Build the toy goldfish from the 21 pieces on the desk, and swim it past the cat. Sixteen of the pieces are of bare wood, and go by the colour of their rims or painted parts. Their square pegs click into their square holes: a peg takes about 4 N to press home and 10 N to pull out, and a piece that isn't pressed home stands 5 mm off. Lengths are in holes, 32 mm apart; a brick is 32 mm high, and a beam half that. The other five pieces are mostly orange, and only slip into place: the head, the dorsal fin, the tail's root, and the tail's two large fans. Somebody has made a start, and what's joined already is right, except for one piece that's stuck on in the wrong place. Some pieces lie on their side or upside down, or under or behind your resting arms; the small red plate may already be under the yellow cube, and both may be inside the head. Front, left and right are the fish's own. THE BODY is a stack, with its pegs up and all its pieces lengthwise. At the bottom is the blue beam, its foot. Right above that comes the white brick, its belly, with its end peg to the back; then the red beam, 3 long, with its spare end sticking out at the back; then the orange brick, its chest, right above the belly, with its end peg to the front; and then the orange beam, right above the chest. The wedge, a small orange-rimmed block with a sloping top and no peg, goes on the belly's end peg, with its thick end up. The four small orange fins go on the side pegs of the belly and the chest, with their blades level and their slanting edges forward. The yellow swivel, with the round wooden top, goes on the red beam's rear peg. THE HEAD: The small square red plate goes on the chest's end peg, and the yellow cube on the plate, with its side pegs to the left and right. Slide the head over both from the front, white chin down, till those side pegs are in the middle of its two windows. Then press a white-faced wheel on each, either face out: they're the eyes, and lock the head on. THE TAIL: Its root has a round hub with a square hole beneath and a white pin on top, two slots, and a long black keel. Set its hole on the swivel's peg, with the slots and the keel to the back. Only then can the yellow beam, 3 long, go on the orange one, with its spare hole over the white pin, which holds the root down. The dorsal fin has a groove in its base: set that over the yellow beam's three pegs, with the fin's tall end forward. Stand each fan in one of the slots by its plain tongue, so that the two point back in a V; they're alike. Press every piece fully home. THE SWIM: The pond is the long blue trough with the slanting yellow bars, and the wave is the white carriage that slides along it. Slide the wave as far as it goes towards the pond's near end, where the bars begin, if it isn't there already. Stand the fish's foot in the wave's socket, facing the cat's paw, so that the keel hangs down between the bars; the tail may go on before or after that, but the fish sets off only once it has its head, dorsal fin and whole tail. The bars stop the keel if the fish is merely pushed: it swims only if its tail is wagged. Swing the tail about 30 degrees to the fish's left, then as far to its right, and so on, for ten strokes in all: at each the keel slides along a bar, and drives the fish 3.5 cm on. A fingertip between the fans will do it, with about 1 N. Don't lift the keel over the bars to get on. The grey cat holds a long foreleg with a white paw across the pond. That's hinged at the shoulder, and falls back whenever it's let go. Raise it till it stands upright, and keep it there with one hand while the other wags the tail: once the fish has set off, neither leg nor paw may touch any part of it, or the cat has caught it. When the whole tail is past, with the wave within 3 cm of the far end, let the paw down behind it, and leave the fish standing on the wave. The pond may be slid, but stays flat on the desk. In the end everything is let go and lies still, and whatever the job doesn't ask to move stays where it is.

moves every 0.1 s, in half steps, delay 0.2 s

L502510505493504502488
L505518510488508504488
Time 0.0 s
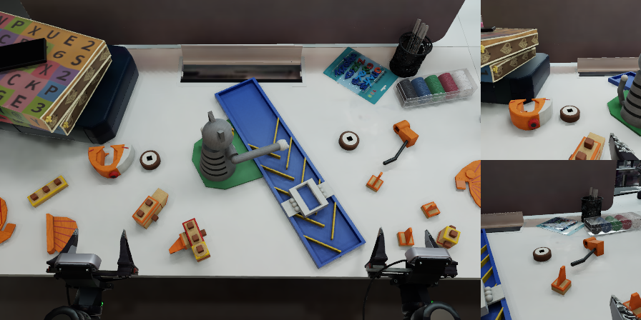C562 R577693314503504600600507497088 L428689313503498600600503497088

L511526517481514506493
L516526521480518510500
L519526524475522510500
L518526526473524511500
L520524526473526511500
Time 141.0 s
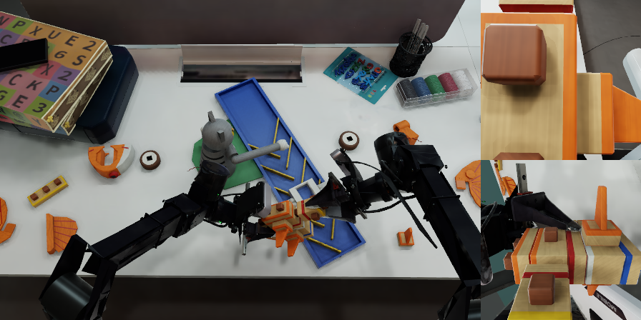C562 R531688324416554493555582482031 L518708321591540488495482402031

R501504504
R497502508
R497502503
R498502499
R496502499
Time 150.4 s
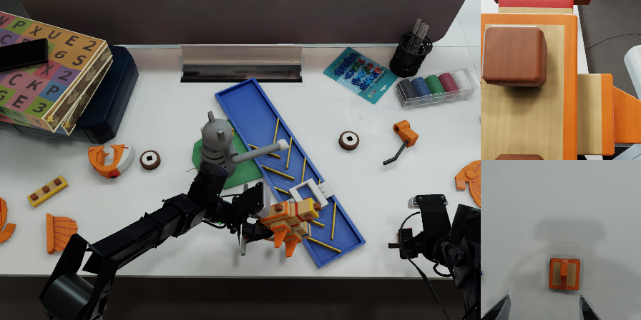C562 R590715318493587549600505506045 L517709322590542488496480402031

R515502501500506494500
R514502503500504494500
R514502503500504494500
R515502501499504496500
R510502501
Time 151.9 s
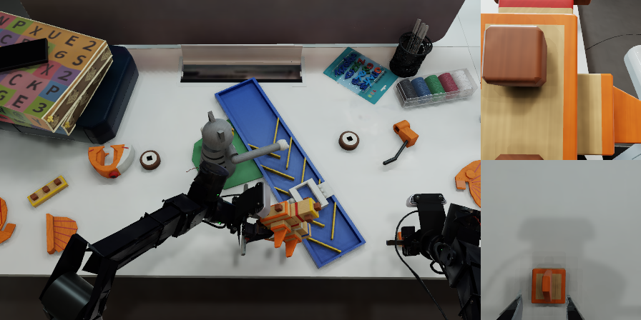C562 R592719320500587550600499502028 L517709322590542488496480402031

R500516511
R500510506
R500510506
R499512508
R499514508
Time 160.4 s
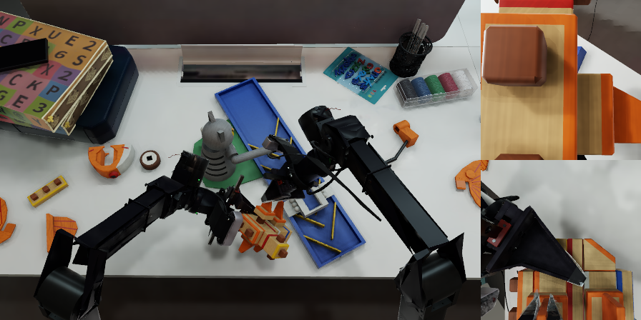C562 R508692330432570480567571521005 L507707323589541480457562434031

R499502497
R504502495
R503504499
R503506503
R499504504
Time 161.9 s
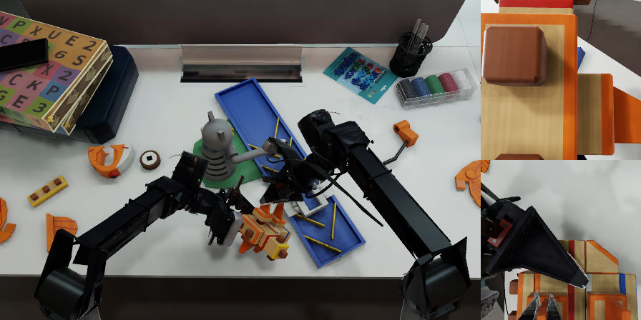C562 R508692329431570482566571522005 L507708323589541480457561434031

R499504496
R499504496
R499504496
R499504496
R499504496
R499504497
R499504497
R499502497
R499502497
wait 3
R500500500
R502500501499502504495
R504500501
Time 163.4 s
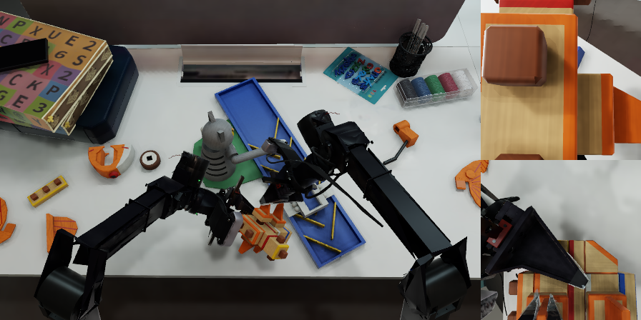C562 R508693329431570482567571522005 L507708323589542480456561434031

R504498501
R504496501 L500496500
R507494505 L499502497
R507494505 L499502497
R509496505
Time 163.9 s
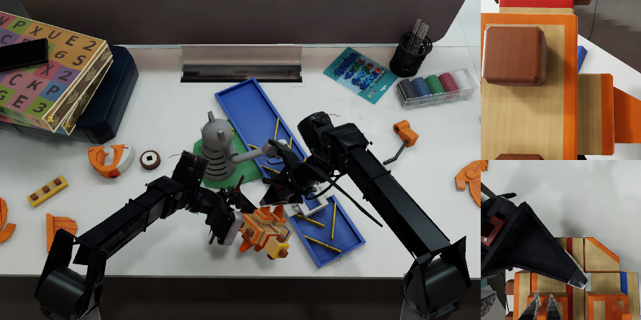C562 R508693328431570481567572520005 L507707324589541481457562435031

R506496506
R506496508
R504494508
R500492506
R505492504
R508492503
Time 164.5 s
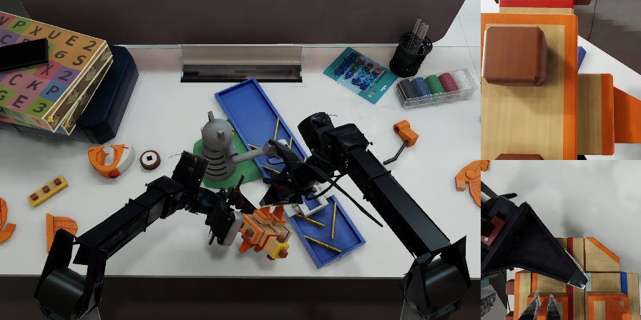C562 R507693328430569480566572520005 L507708323589541480457562434031

R507494505
R504496506
R502496505
R501498503
hold
R502496505
R502496505
R502496505
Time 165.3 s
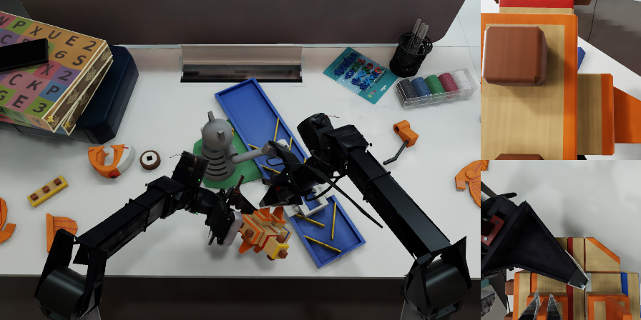C562 R507694328430569480566572520005 L507708323589541480457561434031

R502496505
R502496505
R501498503
hold
hold
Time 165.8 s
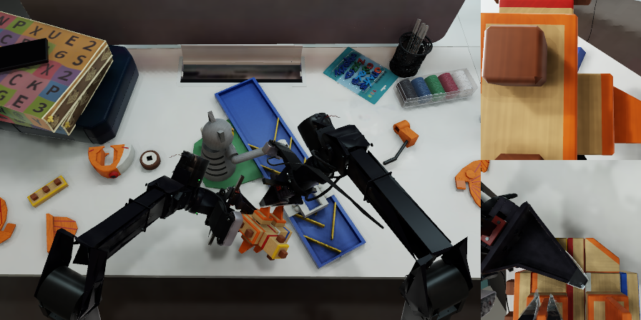C562 R507693328430569481566572520005 L507708323589541480457562434031

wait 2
R498510493496500501495
R497520484489498502495
R493530472484498503495
R492538463482498502495
R492536463481496500495 L501492503
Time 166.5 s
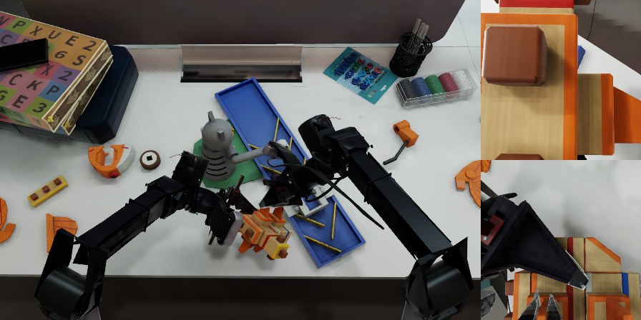C562 R507694328429568481565573520005 L507708323589542480456562434031

R493532461481496500495 L504482506505502493490
R492524463484496497496 L505478510507502492490
R494518464488496492496 L507476511508502490490
R495516466486494491496 L509472512508502488490
R494516468482490491496 L509472512507502487490
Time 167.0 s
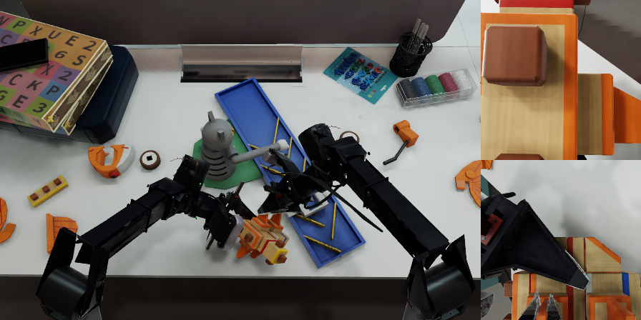C562 R506698326426564479562576517005 L505711321586546479453556432031

R496518469478494496496 L509472512507500487490
R499522468476498502496 L509472510508502488490
R499522466478502503496 L510474508508502488490
R500520464484502498496 L510474508508502488490
R498516465486498493496 L509472510508504488490
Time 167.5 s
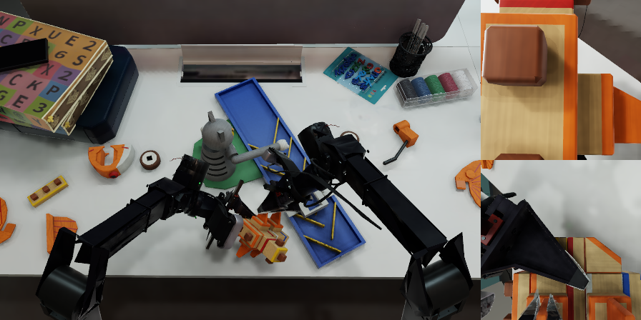C562 R506698326426563478561577517005 L505712322586546479454556432031

R495514466484494490496 L509470512508502488490
R498500482491494488496 L507472511508502488490
R500488494498496487496 L507474509506502489490
R503482499502498488496 L506478506505502491490
R504484501503498491496 L503490497
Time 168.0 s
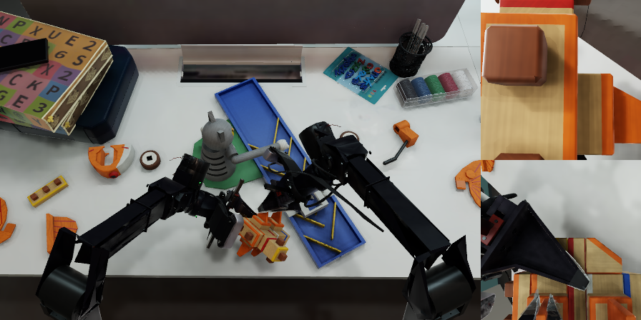C562 R507697327427565481563576518005 L506710323587544480455559433031

R504488501502498494496 L501498492
R504488506504500495496 L499506491
R502494505 L497512490
R501500504 L497514490496500505490
R502500505 L496516492496500505490
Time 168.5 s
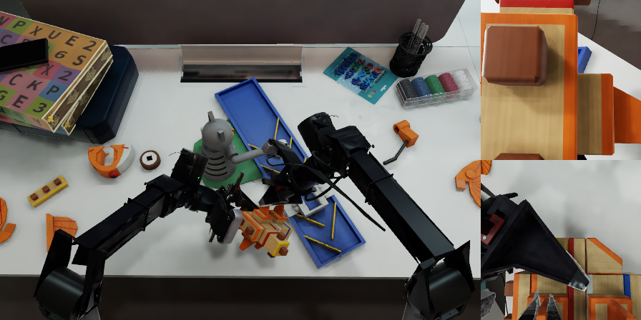C562 R507692328430570483566572521005 L507706325590540481458564435031

R502500505 L496514494496500505490
R502500507 L495514496496500505490
R502500507 L495514496498498506490
R502498507 L496512499
R502498507 L498510499
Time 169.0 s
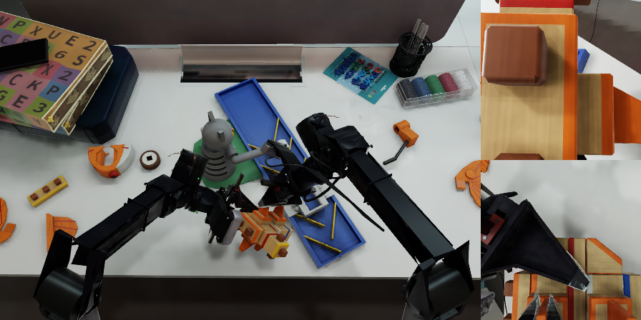C562 R507693328431570482567571521005 L507706324590540480457563435031

R502498507 L497510501
R502496507 L497508501
R502498507 L497508501
R502498507 L497508501
R502496507 L498508499
R501496504 L498506499
R501498504 L499506497
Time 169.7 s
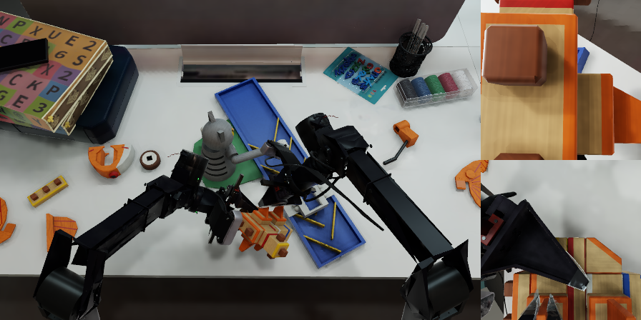C562 R507693328431570482567571521005 L507706324589540481458563435031

L499506497
R499498502 L499506497
L499506497
L499506497
L499506497
L499506497
L499504497
L499504497
L499504497
R499498502502500501540 L499504497
R499498502502500501540 L499504497
R499502491496498499539 L503492499
R496514475489496496519 L507476509504502489490
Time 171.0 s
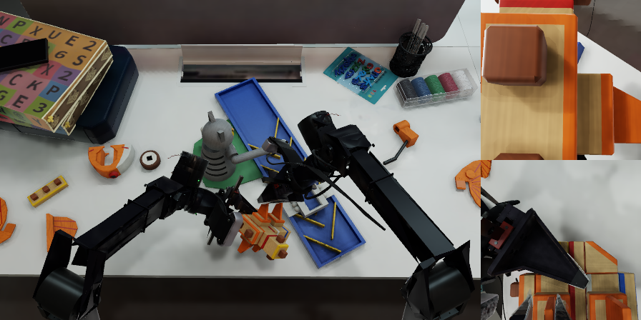C562 R508692331430570487566571523025 L506709323588544481455560434031

R499512480491496497506 L508476507504502489490
R500510489494498498500 L505482504501502492490
R498506493 L504490501
R499504496 L502494501
R509494499 L496496501498494499490
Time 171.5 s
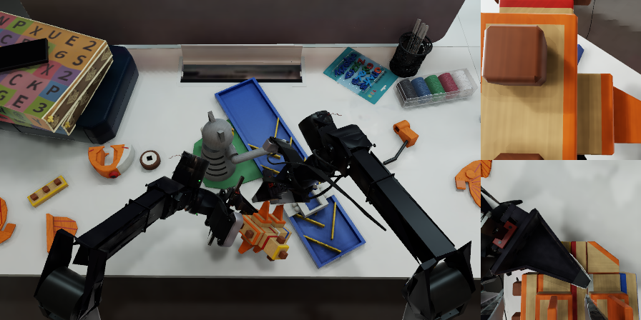C562 R507692329430570485567571522053 L507708323588542481456562435031

R520484503498500499500 L493496502496486499490
R530472506 L489496500494476500490
R534466506 L487500502491470501490
R538464512501502496500 L482504502488464504490
R541466515503506492500 L482504504485460505490
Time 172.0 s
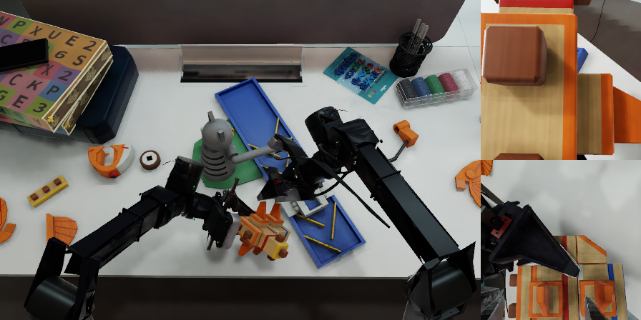C562 R511689330430570484567571521053 L505707322591540487463559428031

R534486518507512487500 L481502506485458505490
R522506523510518483500 L480502508486458503490
R512512526514520479500 L480504508486458503490
R510510531516522480500 L478504507486456503490
R512512532514522479500 L478502509488456504490
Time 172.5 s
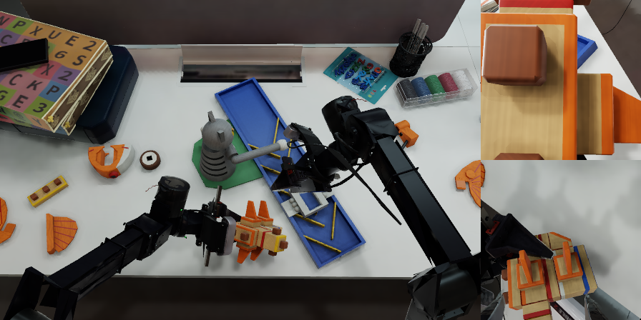C562 R517685333435575491573565519053 L500708320591542506484548414031

R511512534514524479500 L477500511489456502490
R512512532516524480500 L476500513489454502490
R511510534516524480500 L476500513487454502490
R513508536516526480500 L474500512487454502490
R513508534517526483500 L473500511489454502490
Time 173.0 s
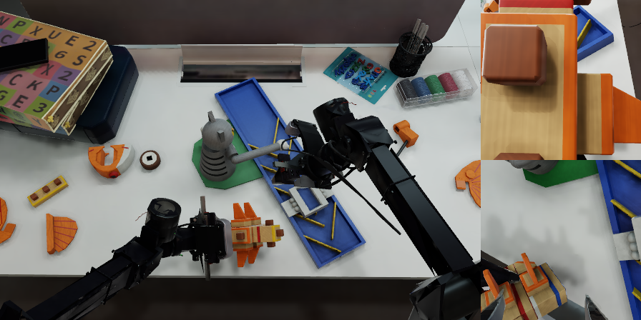C562 R519689339447585508585552512053 L495708317585546526510535407031

R513506534517526483500 L472500513489454502490
R513504536517526483500 L470502513489452502490
R513504536517526483500 L469504510486452503490
R515506535517526483500 L469504510486452503490
R514506537517526481500 L466504511486452503490
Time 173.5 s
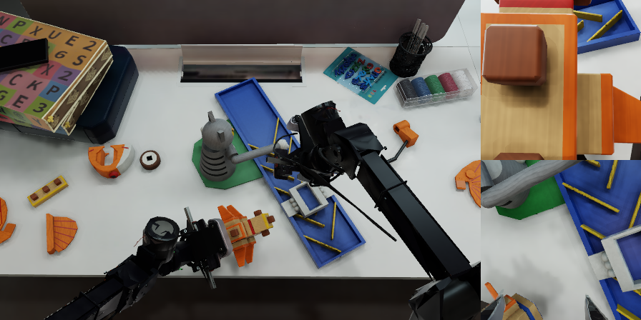C562 R521692345462590524592538502053 L491709316574552544537523410031

R514506537517526481500 L464504511488452504490
R514508537517526483500 L464502511488452504490
R514506537517526483500 L464502511488452504490
R514506537517526481500 L464500511488452504490
R514506537517526481500 L464494513490450503490
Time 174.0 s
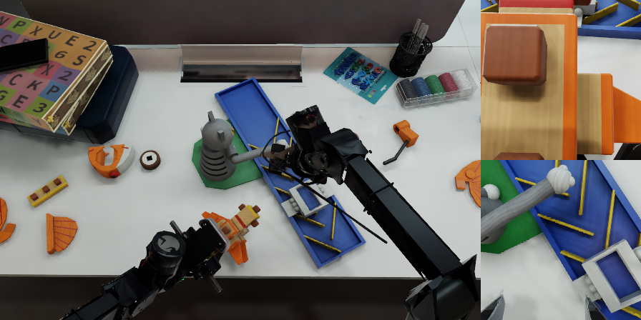C562 R522694350478591536596527491053 L486710314559560554560512421031

R516502538519528481500 L462494512492450504490
R516500538519528481500 L462496512492450506490
R515498535519528481500 L462496510492450506490
R515498535521526482500 L461494509492450506490
R517498536521526482500 L459496509492450506490
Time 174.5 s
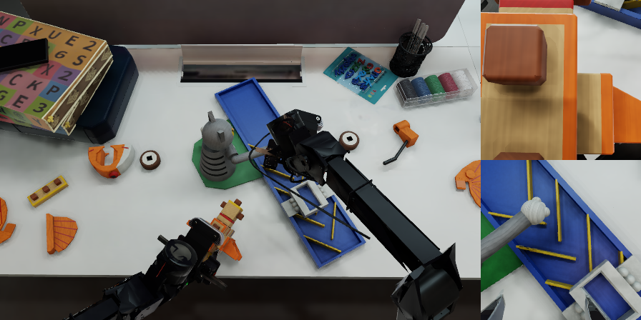C562 R524698357500588547596513476053 L480711312539570560582502443031

R517498536521526482500 L459496509491452507490
R518498534519526481500 L457496508493452508490
R516498533519526481500 L455494507495450509490
R517496529519526481500 L455494507496450511490
R518496526517526481500 L455494507496452511490
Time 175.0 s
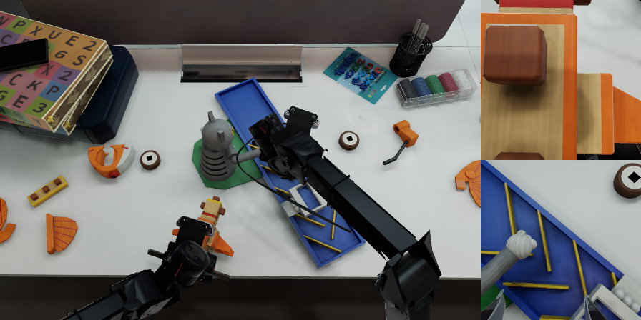C562 R526701363519581555592504462053 L475712309520580557596497471031

R517496523517522483500 L454494509496452511490
R518496521516520485500 L455494507496454511490
R516492514512514490500 L462500512502466511490
R512488508509510493500 L469506515506478513490
R511486506508506496500 L474508518510486512490
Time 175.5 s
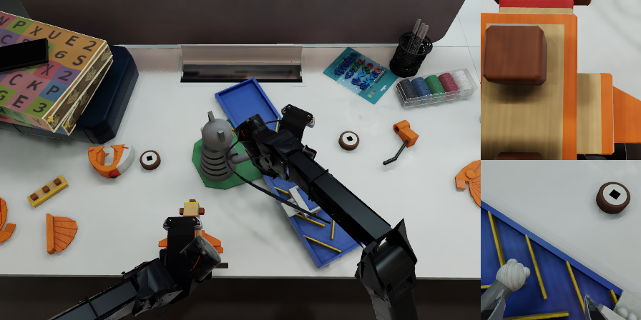C562 R527703368535574557586498450053 L470712307502587549600497501031

R511486506508506496500 L476508519510490512490
R509488505508504496500 L476508519512490513490
R509486505508504496500 L479506518512490513490
R507488505505504498500 L479502518512492513490
R505490504 L480496520513494511490
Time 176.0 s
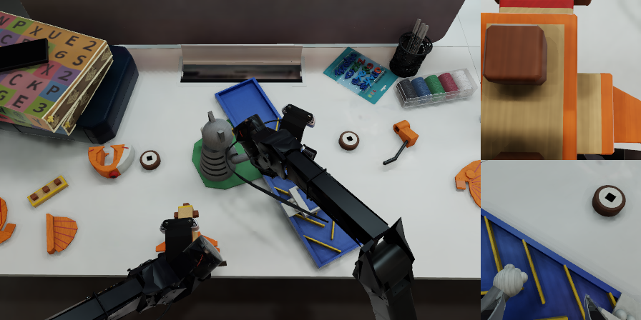C562 R528703368538572558585497448053 L468716307498589546600497508031

R504494501 L480494520513494511490
L481492519513496511490
L481492517512496513490
L481492517512496513490
L481492517512496513490
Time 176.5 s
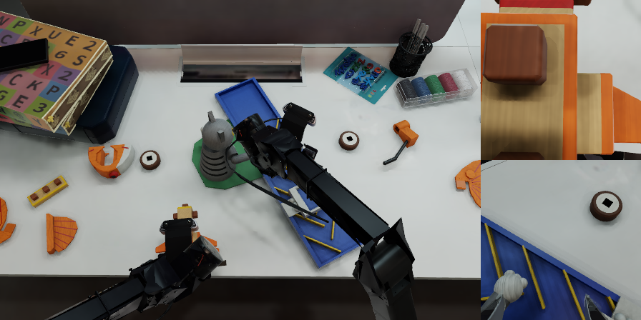C562 R528702369539571559585498447053 L468717307498589546600497509031

L484492515511496510490
L487494512510496508490
L493496508507498505490
L496498505
hold
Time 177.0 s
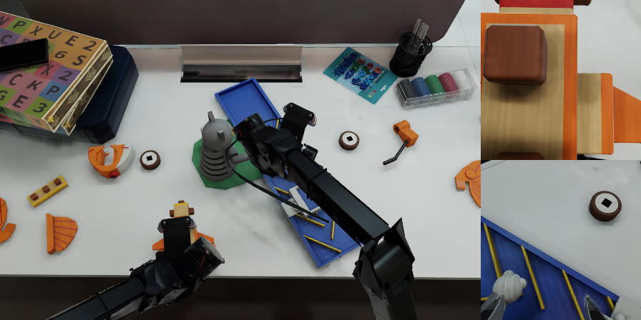C562 R529702369539571559584498447053 L466716309493586550599501511031

hold
L499508502
L500514500
L500512500
L502512501
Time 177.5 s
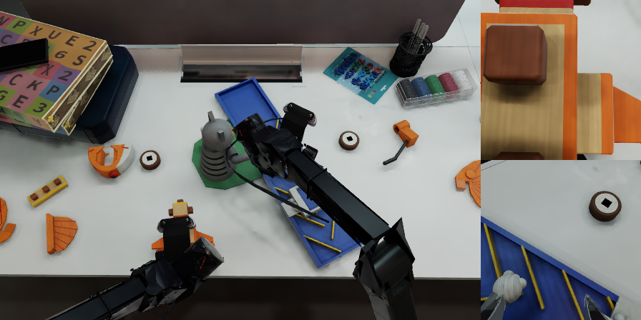C562 R529702369539571559584498447053 L466717309492586551599502512031

L502514501
L502514501
L501506503
hold
hold
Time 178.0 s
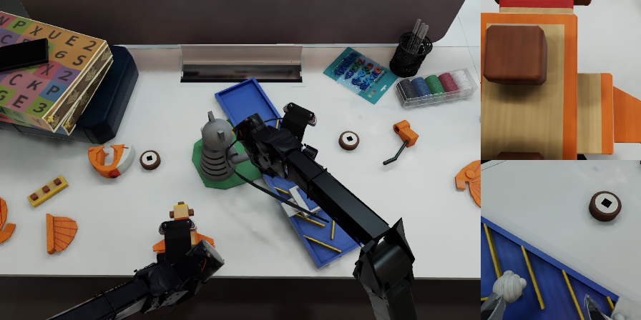C562 R529701369539571559584498447053 L466720309492585552599502512031

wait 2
L501502498499500497515
L501502498499500497515
L501502498499500497513
L499502496
L499502496
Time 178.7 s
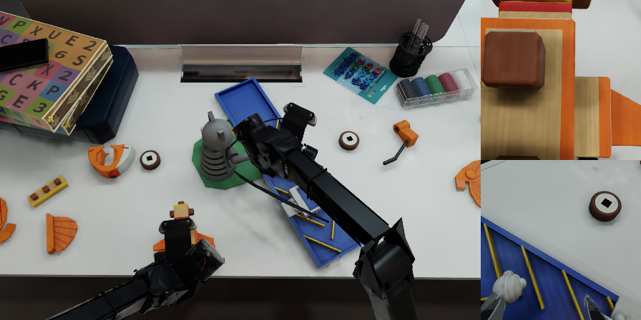C562 R529701369539571559584498447053 L466719310493585552599501512043

L499502496
L499502496
R495488496 L501484485
R493476495 L502464477501500503500
R489468494500496500500 L503444467
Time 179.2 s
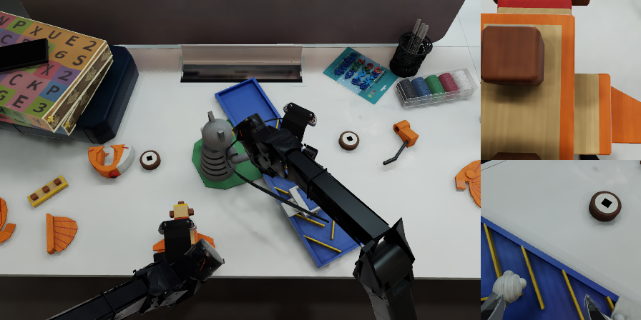C562 R529701369539571558584498446053 L466719309493585552599501511045

R488470492 L500436464
R491478490 L497446467
R481472483500494500500 L485442482496504505500
R471466475500490500500 L475430493493514508500
R454466462500486500500 L466438518490526509500
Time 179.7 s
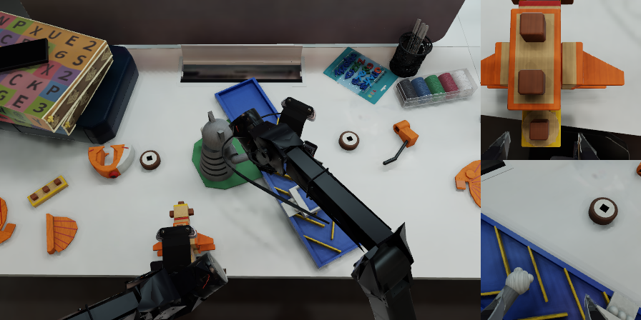C562 R527695367538571559585498448053 L467707302494585552600501510045

R446478455500484500500 L459458536487534512500
R441492451500482500500 L459470549486540514500
R441498451499482502500 L463470550485544514500
R440498455501482503500 L462476552486546514500
R439498457501482503500 L460480552487546512500
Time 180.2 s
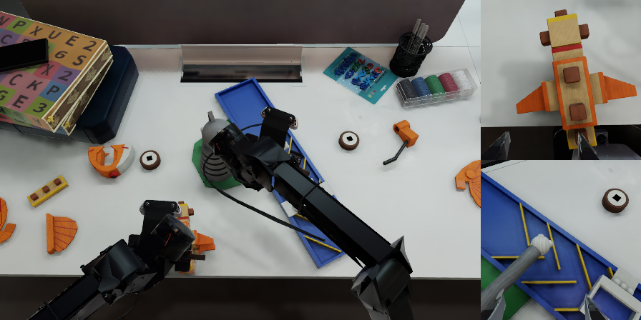C562 R517689359532571563590498457053 L459695308497589546600507494045

R438498454501482503500 L460484552487546512500
R440500453501482503500 L460486554488548510500
R440500453501482503500 L459490555488548510500
R440498453501484503500 L459492555488548510500
R461498471501490503500 L478496532494532506500
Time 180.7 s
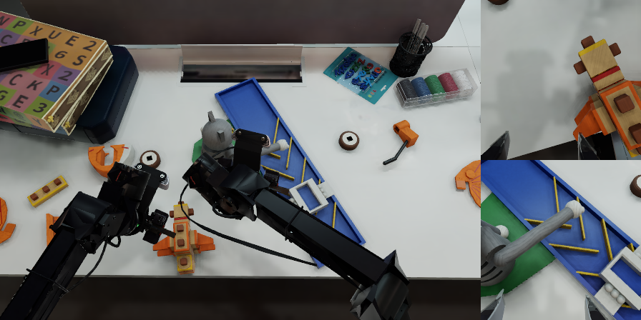C562 R502689346520571567596498473053 L447690323502593536590513459045

R463500472500490500500 L478498532492530504500
R456502463500486500500 L469496544490536505500
R462502469500488500500 L475500536494526504500
R459506466500488500500 L476502532492530506500
R454506462500486500500 L469498544490536505500
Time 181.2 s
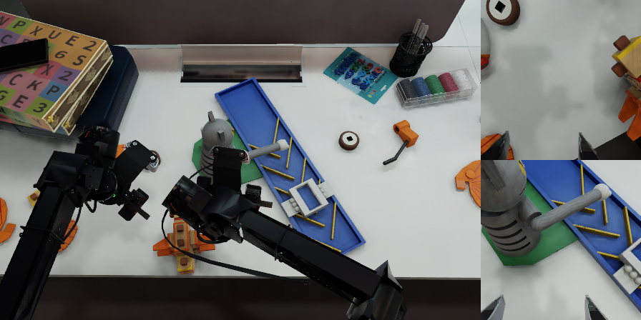C562 R493688338513571569598499482053 L439689333505596528578514439045

R462506469499490502500 L475502534492526504500
R456506467499488502500 L476508532492528504500
R452504462499486502500 L469508544490534505500
R460506469500488500500 L473510535492526504500
R457506466500488500500 L475516529490528503500
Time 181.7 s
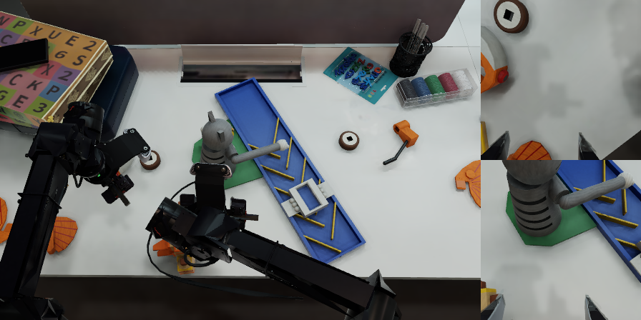C562 R484688329506571570600500492053 L431690343505598520560513421045

R453508464498486499500 L469518538490534505500
R463508468498488499500 L474520531490526503500
R463510466498488499500 L476528525490526503500
R461514467498488499500 L473536535492528504500
R459514466498488499500 L471540532492526504500
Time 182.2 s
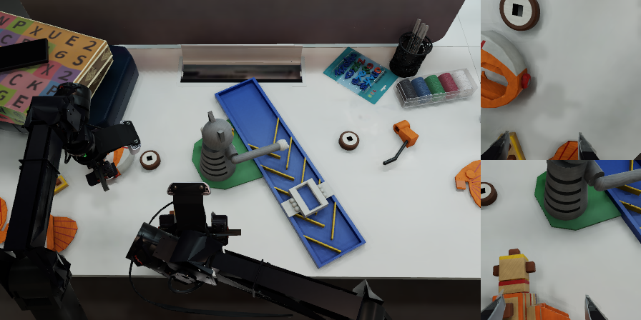C562 R475688321499570571600501500053 L424694352504599512544509411045

R465522473498488499500 L472542530492524506500
R475528480498492499500 L477536530492524504500
R478530484498492499500 L478538526492522504500
R478526486497494501500 L481530517494518504500
R481526489 L486522514495514502500
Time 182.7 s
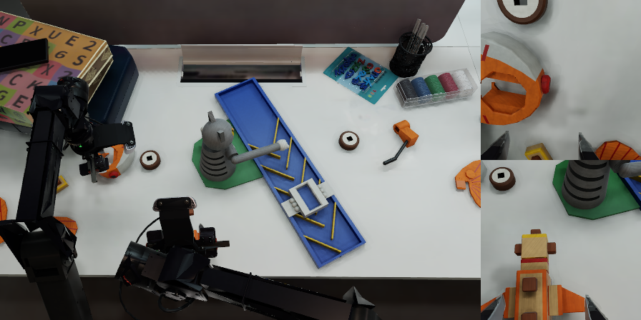C562 R469692315495570571600500507053 L417704360502600505524505403045

R484526490498496499500 L490518516496512501500
R486524491 L492518510496510501500
R487520493498496499500 L494514506497508501500
R489518494 L494510506497506501500
R489518494 L494510506498506499500
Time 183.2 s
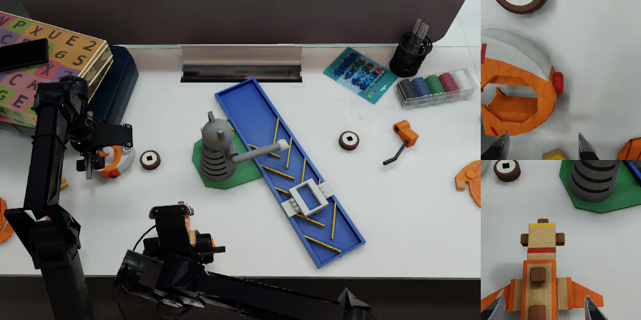C562 R466695314493570571600500509053 L413710364500600502514502401045

R489518494499496502500 L494512504496506499500
R489520494 L495510507496506501500
R489510494 L499506504
R491500495 L501504496
R493500495 L503500497
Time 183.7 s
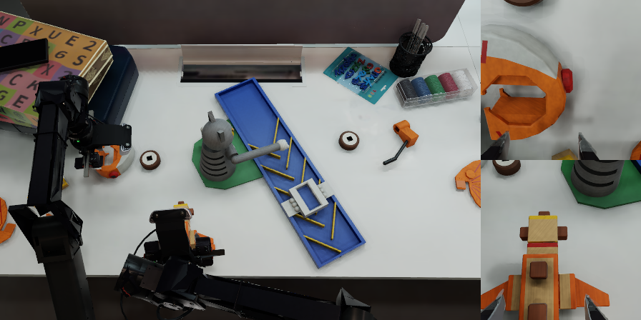C562 R466699313493570571600500510053 L411712367499600501509501400045

R492502497 L503498499
R492502497 L504496499
R492500497 L503500497
R495502496 L503500499
R497502497
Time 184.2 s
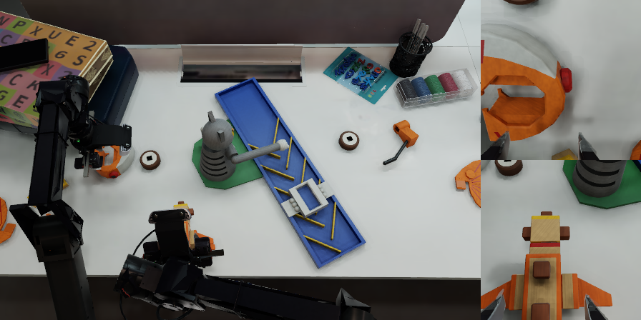C562 R466699313492570571599500510053 L411713366499600500509500400045

R496502499
hold
hold
hold
hold
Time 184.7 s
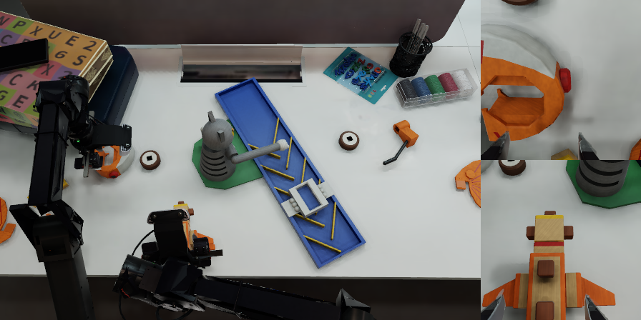C562 R465699313491570570599501511053 L411712366499600500509500400045

R498516512501498498500 L501518498500500500489
R496526524 L499534496500500500489
R496522522 L499524502502500501494
R497518520 L497512508
R496516518 L498514506
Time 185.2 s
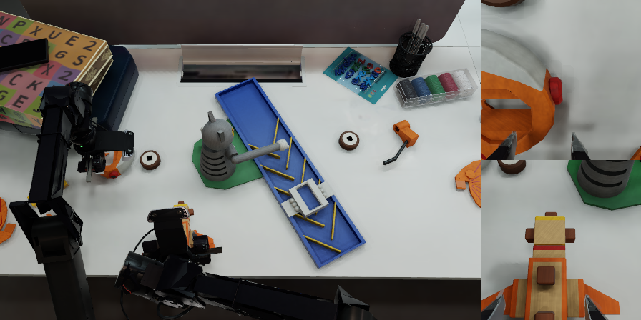C562 R464701315491571570599500512053 L412718365500600497509497400035

R498520518 L499518504
R498518516 L498512506
R499510510 L498502506
R499510510 L499502504
R499512510 L499506502
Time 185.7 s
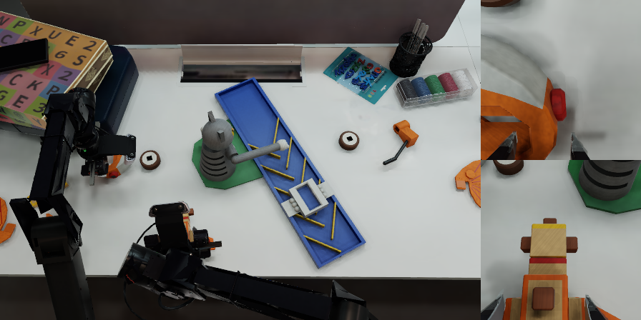C562 R464705318491570570599500512053 L412722365500600498509498400035

R500514513 L499508504
R500514513 L499508504
R499510508 L499502504
R501506504 L499496504
R501502503 L499492504
